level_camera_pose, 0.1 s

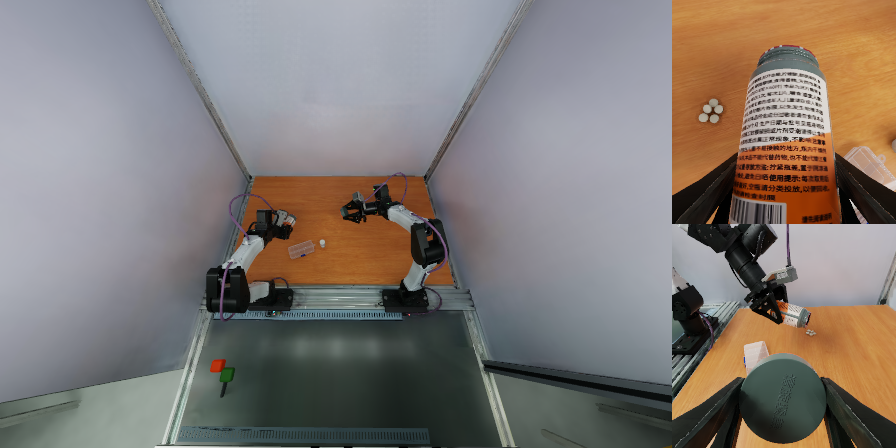R 41 756 500, -98 20 -7, -6 6 100, 50. L -248 852 474, 27 77 58, 95 -9 -31, 53. Camera 967, 0 86 50, 100 0 0
R510689375402520493494506600050 L438713368527577558595491469053

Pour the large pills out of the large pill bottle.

R510689375402520493494506600008 L448709373547563562583491445012
